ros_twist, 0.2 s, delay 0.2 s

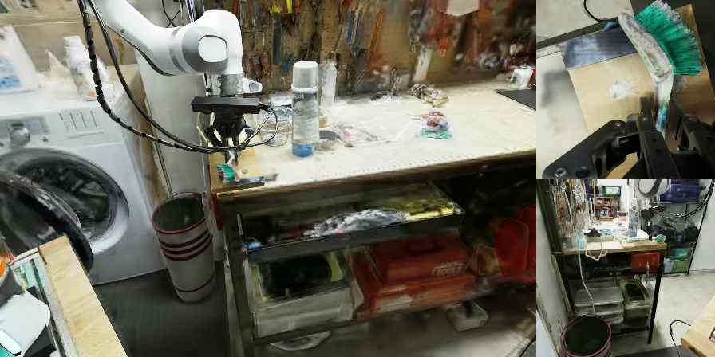R 544 2 39, -15 -13 -98, -68 74 1, 19. Camera 167 -582 428, 54 63 -55, 74 -67 -4

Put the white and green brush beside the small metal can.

twist: {linear: {x: 0.000, y: 0.000, z: 0.000}, angular: {x: 0.00, y: 0.00, z: 0.01}}
gripper: {position: 0.000}
